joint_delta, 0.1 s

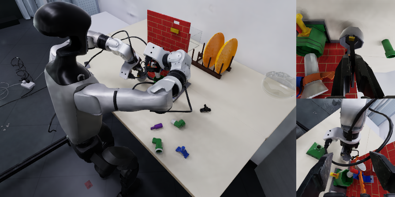R joints -94 -67 86 18 64 -34 67, 290 -34 235, -10 89 -44, 78 34 53, 60. L joints -85 47 -73 -8 35 -9 -80, 331 82 97, 48 11 -87, -21 98 0, 7. Camera -118 -534 683, 44 54 -72, 77 -64 0

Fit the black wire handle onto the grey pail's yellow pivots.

R574416498395594522386501 L487474489567508473524493
